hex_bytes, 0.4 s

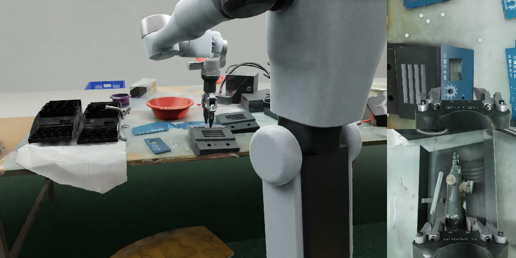R 474 424 1417, -41 91 9, 87 36 33, 38. L 57 393 1216, -4 100 -9, -23 8 97, 63. Camera 449, 0 32 95, 100 0 0

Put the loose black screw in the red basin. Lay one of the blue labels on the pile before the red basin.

8107F17F88157FB8088697F68027FB80080180D428
